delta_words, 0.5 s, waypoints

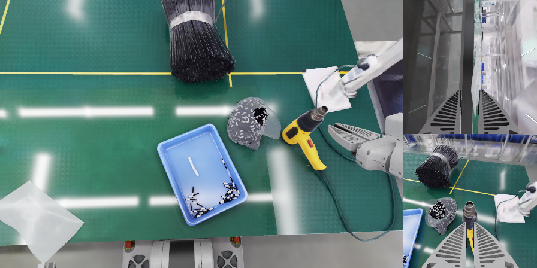R 401 580 217, -19 74 64, 96 1 28, 13. L -442 833 -169, -29 15 95, -5 -99 14, 39. Camera 834, 5 95 32, 100 -5 0

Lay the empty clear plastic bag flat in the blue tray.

R right 0 tipaway 0 open 1 L left 12 away 36 tipleft 1 open 1
